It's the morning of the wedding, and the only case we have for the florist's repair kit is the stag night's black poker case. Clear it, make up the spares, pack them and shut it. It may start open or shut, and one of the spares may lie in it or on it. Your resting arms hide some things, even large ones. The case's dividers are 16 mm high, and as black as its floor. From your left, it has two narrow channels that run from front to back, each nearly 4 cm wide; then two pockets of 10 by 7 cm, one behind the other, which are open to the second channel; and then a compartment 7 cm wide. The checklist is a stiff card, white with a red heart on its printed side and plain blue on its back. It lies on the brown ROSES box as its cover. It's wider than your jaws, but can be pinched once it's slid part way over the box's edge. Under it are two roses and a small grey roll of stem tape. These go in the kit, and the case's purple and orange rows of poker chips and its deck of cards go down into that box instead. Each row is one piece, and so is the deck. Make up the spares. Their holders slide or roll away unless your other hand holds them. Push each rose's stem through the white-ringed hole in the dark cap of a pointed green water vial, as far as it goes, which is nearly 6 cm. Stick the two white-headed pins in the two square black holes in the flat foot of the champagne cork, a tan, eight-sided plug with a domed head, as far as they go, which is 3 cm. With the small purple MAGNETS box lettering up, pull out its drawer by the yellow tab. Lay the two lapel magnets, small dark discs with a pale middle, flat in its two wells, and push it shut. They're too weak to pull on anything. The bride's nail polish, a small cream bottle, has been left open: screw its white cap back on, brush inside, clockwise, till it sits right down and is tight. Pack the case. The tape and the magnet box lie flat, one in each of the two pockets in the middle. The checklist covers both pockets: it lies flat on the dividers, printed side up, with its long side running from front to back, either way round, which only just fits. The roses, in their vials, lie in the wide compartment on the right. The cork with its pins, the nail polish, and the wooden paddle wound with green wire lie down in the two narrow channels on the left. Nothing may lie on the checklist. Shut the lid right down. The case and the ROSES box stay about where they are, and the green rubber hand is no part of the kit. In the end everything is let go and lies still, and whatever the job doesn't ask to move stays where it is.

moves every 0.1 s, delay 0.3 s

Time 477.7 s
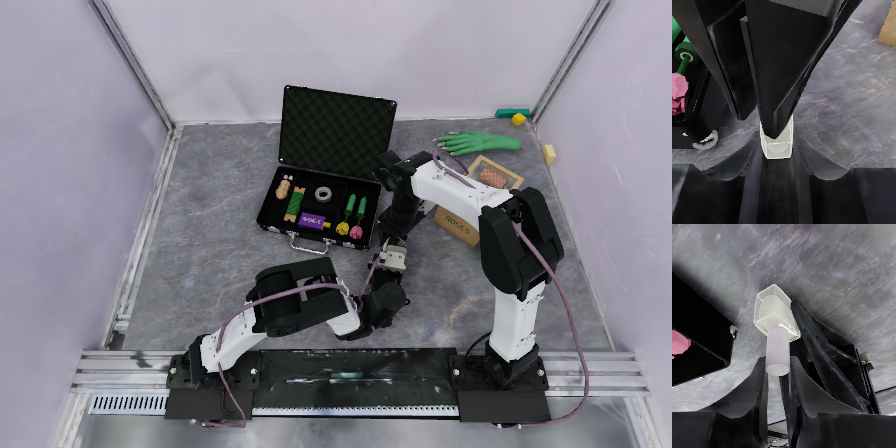C560 R520705352501600499559498419015 L520711352520510598598502480021

R503493502501518499490
R503493502501511499490
R500500500500500500490
R500500500500500500490
hold
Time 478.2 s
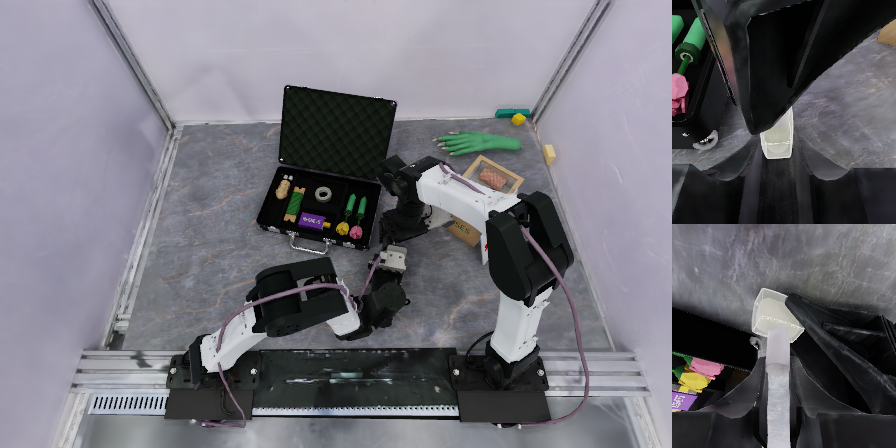C560 R520705352500600498527498404015 L520711352520510598598503480021

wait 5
R500500500500499500514
R500500500500499500514
R500500500500500500513
R503500497
R504500495
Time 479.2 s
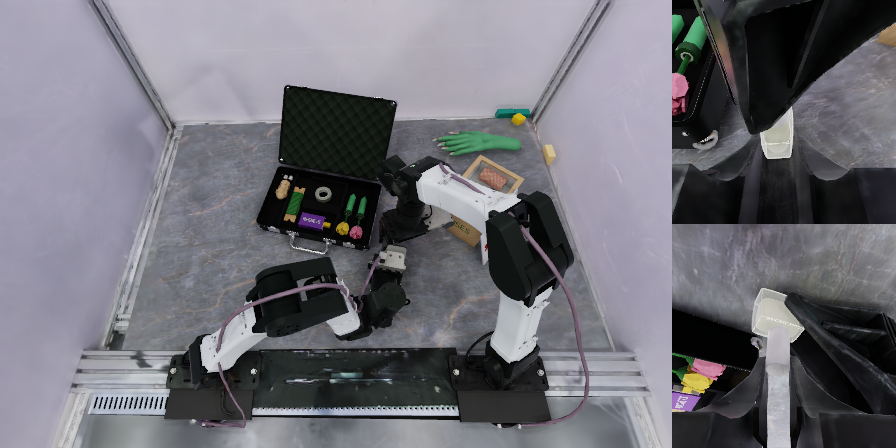C560 R519705354499600500526500403026 L520711352520510598598501480021

R504500495
R503500496
R503500497499480499500
R503500496499459499500
R503500497499442499500
R501500500500432499500
R501501501500428500500
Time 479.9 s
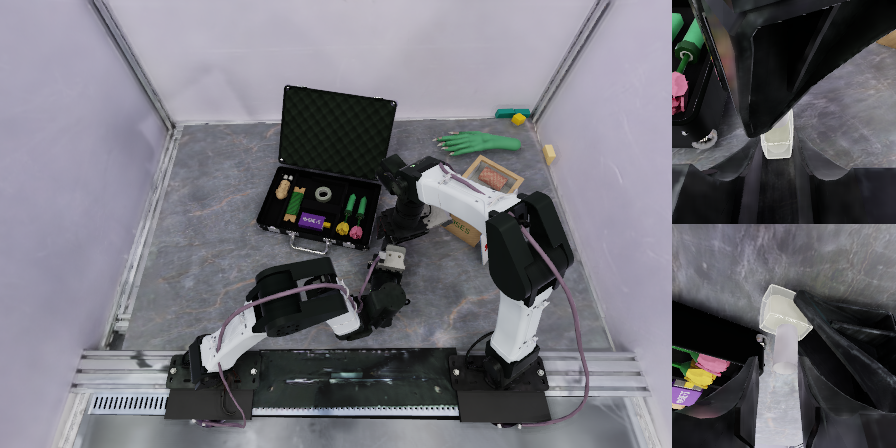C560 R520705353499600499537500407028 L520711352520510598598501480021

R503502499500426499500
R502501498500424499500
R501501498500423499500
R501500499500423499500
R502501501500423500500
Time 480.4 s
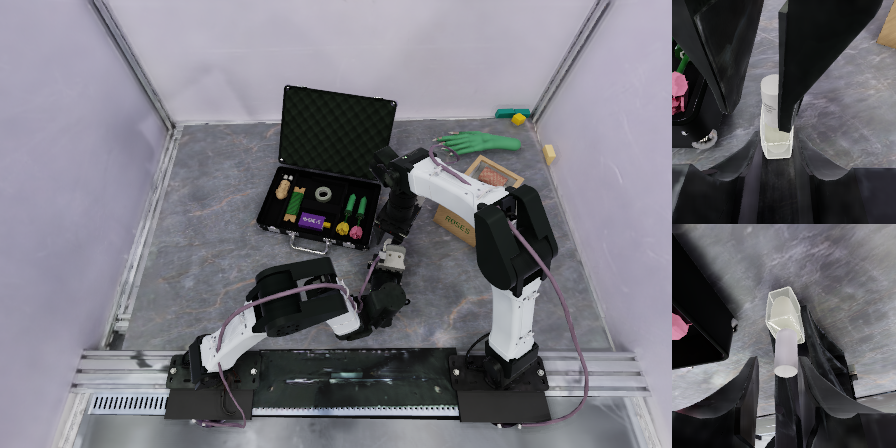C560 R520705353499600499592501461028 L520711352520510598598501480021

R502500502500423500500
R502501503500423500500
R500501504500423500500
R499501505501423500500
R499501506501444500500
